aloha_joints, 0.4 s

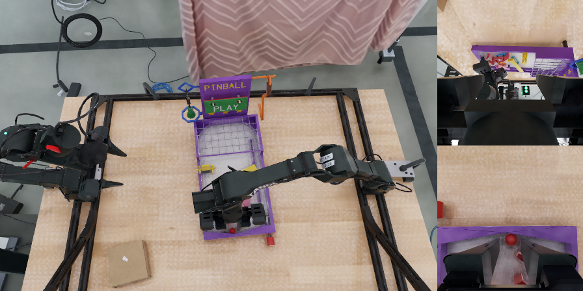R joints 10 136 113 -65 -17 95, -130 -8 30, -30 -3 -95, -8 100 0, 27. L joints 1 26 47 -64 1 0, -1 291 218, -1 -73 -69, 100 -1 0, 79. Camera -312 22 997, 43 1 -90, -2 -100 -2
[0.011, 0.462, 0.821, -1.111, 0.012, 0.006, 0.99, 0.179, 2.381, 1.973, -1.135, -0.302, 1.666, 0.34]

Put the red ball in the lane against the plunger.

[0.011, 0.462, 0.821, -1.111, 0.012, 0.006, 1.00, 0.182, 2.382, 1.978, -1.139, -0.298, 1.668, 0.19]
